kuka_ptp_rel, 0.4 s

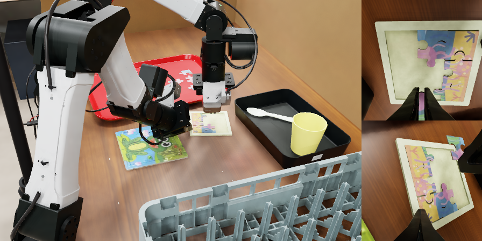R joints 52 117 51 24 22 -29, 334 85 18, 71 33 -63, 70 -45 56, 0. L joints -18 126 98 -60 -1 88, 408 111 45, 4 -1 -100, -96 27 -4, 7. Camera 101 -631 570, 23 78 -58, 96 -28 0

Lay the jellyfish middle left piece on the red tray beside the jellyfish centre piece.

L: PTP_REL {A1 -0.04, A2 -0.06, A3 0.19, A4 -0.11, A5 -0.06, A6 -0.35}
L: GRIP(2.2)
